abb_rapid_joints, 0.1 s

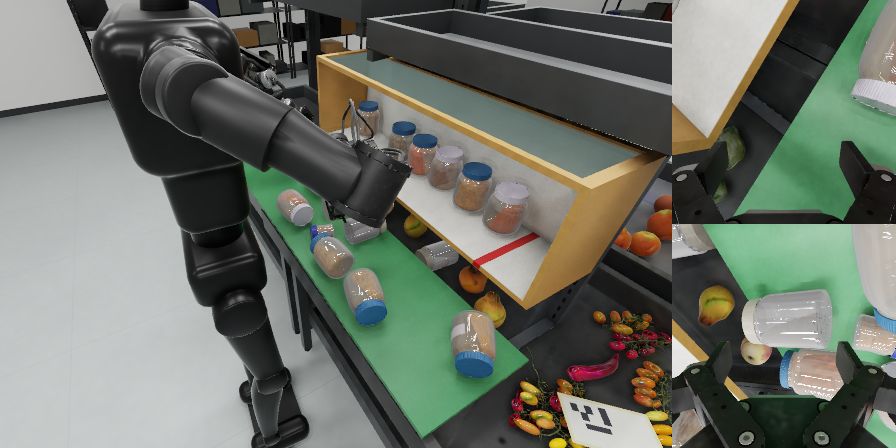R joints 53 -30 6 106 -129 49 -11, 332 -94 225, 38 31 -87, -91 28 -30, 86. L joints -23 60 -37 -93 -35 28 12, 367 385 218, 50 -7 -86, -71 -59 -37, 86. Camera -9 -719 769, 31 71 -63, 91 -41 -1
T_ROB_R: MoveAbsJ [52.6,-30.1,6.3,106.4,-129.3,48.9,-11.0], vmax, fine, tool0;
T_ROB_R: g_MoveTo 86.2;
T_ROB_L: MoveAbsJ [-22.8,60.0,-36.8,-92.6,-35.2,28.3,12.4], vmax, fine, tool0;
T_ROB_L: g_MoveTo 86.4;

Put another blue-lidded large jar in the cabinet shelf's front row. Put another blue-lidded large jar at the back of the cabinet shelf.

T_ROB_R: MoveAbsJ [61.1,-22.1,-4.2,106.6,-123.8,55.4,-11.0], vmax, fine, tool0;
T_ROB_R: g_MoveTo 87.3;
T_ROB_L: MoveAbsJ [-25.8,63.2,-31.2,-89.6,-27.5,30.2,21.1], vmax, fine, tool0;
T_ROB_L: g_MoveTo 87.4;
